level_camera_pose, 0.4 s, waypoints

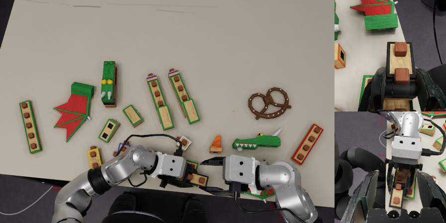R 80 711 79, -83 55 10, 11 0 99, 46. L 67 865 88, 84 49 -24, -27 -1 -96, 31. Camera 919, 0 95 30, 100 0 0
R520678270417555510511500599046 L517716272584549476473499404031

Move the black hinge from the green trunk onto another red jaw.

R520678273416553510516507599055 L511700276590533472472493404000
